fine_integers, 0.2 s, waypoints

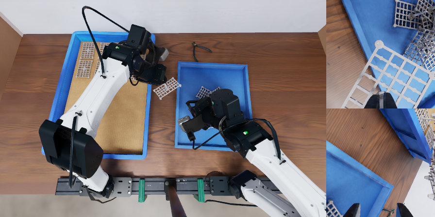R 278 -70 188, 56 49 -67, 52 42 74, 23. L 375 28 213, 14 -55 -82, -41 -79 46, 3. Camera 55 28 794, 34 0 -94, 0 -100 0
27794,-7050,18824,11043,23624,10634,2306,37460,2769,21297,25271,-4927,3497,303

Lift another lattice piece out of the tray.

28362,-13027,16504,12681,23879,7379,2467,41784,9723,20557,27695,-1213,5070,0
